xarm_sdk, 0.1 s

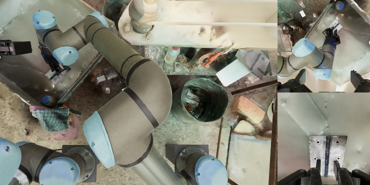R 432 392 501, -29 24 -93, -65 -76 1, 28. L 370 327 905, 49 1 -87, -1 100 0, 88. Camera 158 4 1351, 19 -2 -98, 0 -100 2
right.set_servo_cartesian([432.1, 391.5, 501.1, 179.6, 22.3, -40.5])
right.set_gripper_position(271)
left.set_servo_cartesian([370.2, 327.1, 904.8, 179.7, 29.0, -179.5])
left.set_gripper_position(850)

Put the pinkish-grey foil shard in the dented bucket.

right.set_servo_cartesian([432.2, 391.6, 503.9, 179.6, 22.4, -40.5])
right.set_gripper_position(269)
